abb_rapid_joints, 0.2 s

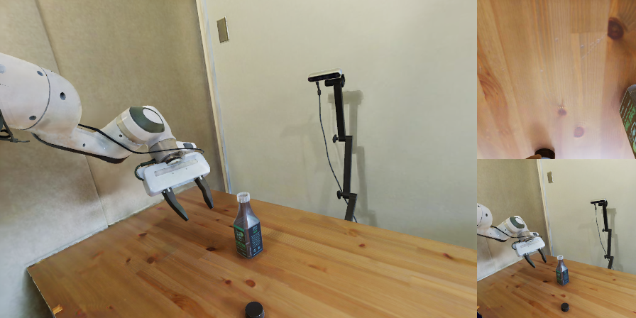R joints -13 15 32 -97 -40 90 -11, 577 4 169, -10 -59 -80, 99 -14 -2, 79. Camera 168 -477 472, 76 59 -27, 58 -81 -12
MoveAbsJ [-13.2,14.7,31.7,-97.5,-40.3,89.6,-10.6], vmax, fine, tool0;
g_MoveTo 78.8;

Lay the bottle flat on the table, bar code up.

MoveAbsJ [-6.7,29.1,28.9,-79.1,-48.9,79.8,-9.5], vmax, fine, tool0;
g_MoveTo 79.6;
